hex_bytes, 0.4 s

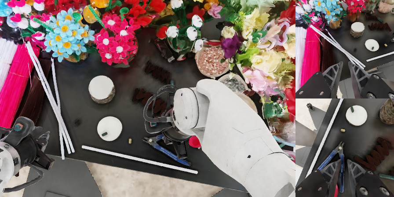R 47 1046 189, -27 96 -4, -16 0 99, 17. L -241 986 179, 28 84 47, 86 0 -51, 15. Camera 1059, 0 97 26, 100 0 0

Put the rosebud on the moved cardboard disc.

7F17CD69277F83D99C9A2800800800800800800D30
